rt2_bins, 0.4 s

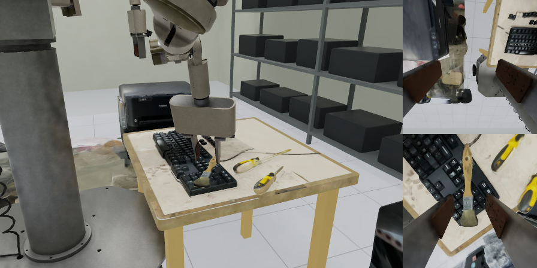R 406 -214 88, 20 25 -95, 78 -62 0, 47. L 374 404 290, 2 -2 -100, 0 -100 2, 84. Camera 112 -884 421, 36 87 -35, 92 -38 0

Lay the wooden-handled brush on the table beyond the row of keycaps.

0 130 128 127 128 127 128 114 130 128 129 128 128 128 0
